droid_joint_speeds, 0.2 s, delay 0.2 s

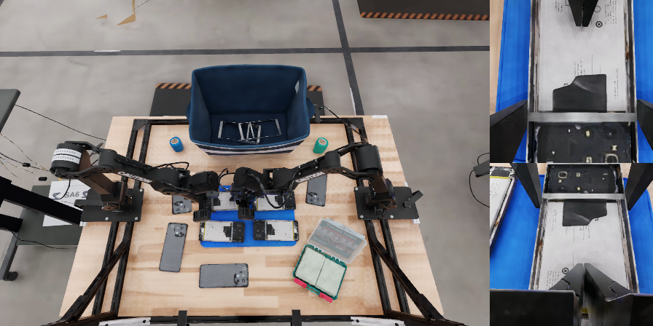R joints -2 123 70 5 -4 -5, 15 59 21, -4 67 -74, 100 5 0, 0. L joints 2 94 38 -9 1 0, 12 134 18, 1 -43 -90, -100 -4 1, 75. Camera -254 8 928, 42 1 -91, 0 -100 -1

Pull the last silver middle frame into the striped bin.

[-0.01, -0.01, 0.00, -0.01, -0.01, -0.01, 1.00, -0.01, -0.09, 0.06, -0.15, 0.00, -0.01, 0.21]
